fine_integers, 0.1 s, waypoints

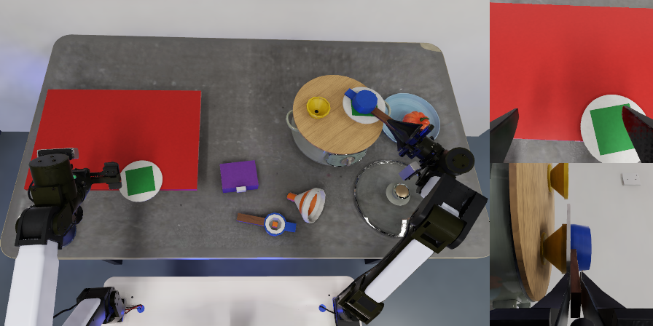R 452 -420 181, 68 73 -1, 1 0 100, 7. L 299 319 243, 70 5 -71, 7 -100 0, 87. Camera -1 -3 993, 38 -3 -92, -1 -100 3
45180,-41985,18145,7054,17898,17798,704,29934,31915,24265,-28792,-997,-11909,8739

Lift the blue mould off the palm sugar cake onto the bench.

45180,-41933,19860,7027,17890,17834,0,29614,30035,24167,-29153,316,-11749,4956
